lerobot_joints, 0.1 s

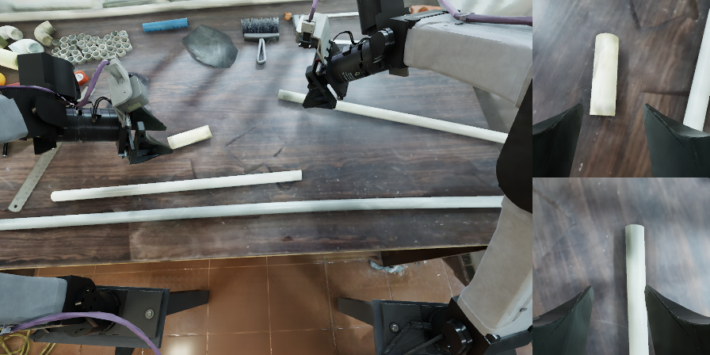R joints 16 124 92 -27 -43 -47, 449 -68 57, 17 76 -63, 97 -23 -2, 48. L joints 9 95 50 -24 55 63, 330 230 60, 34 -78 -53, -91 -41 2, 57. Camera 59 -8 540, 37 5 -93, 5 -100 -3
{"right_j1.pos": 16.1, "right_j2.pos": 123.8, "right_j3.pos": 91.7, "right_j4.pos": -27.0, "right_j5.pos": -43.3, "right_j6.pos": -47.2, "right_grip.pos": 56, "left_j1.pos": 9.0, "left_j2.pos": 95.0, "left_j3.pos": 49.9, "left_j4.pos": -23.5, "left_j5.pos": 55.5, "left_j6.pos": 63.0, "left_grip.pos": 65}

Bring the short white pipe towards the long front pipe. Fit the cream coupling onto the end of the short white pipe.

{"right_j1.pos": 16.6, "right_j2.pos": 124.2, "right_j3.pos": 92.7, "right_j4.pos": -26.7, "right_j5.pos": -44.8, "right_j6.pos": -47.5, "right_grip.pos": 56, "left_j1.pos": 8.6, "left_j2.pos": 95.2, "left_j3.pos": 49.9, "left_j4.pos": -23.0, "left_j5.pos": 57.1, "left_j6.pos": 63.1, "left_grip.pos": 65}
